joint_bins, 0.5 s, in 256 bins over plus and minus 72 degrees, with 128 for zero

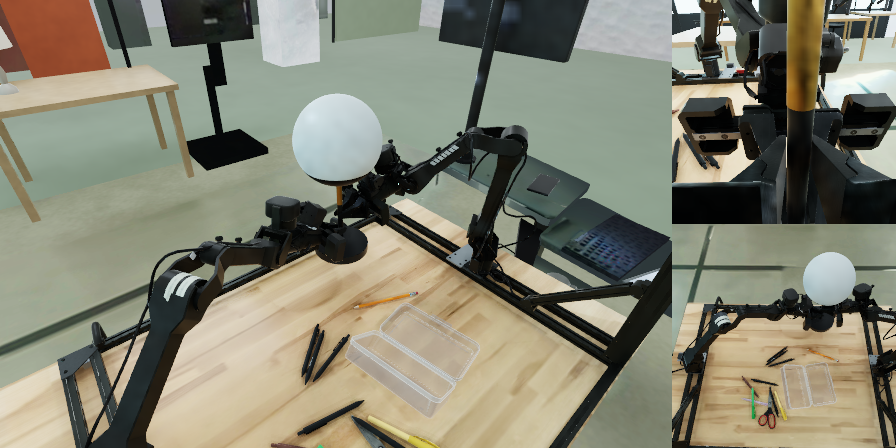R joints -62 87 39 27 -58 -17, 253 -164 191, 4 98 -18, 100 -4 -2, 13. L joints 29 141 104 24 30 6, 252 -164 145, -2 -98 -20, 100 -2 -2, 13. Camera -359 339 714, 64 -51 -57, -62 -78 0

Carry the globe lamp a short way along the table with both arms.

124 137 124 139 124 125 0 128 138 133 132 128 128 0
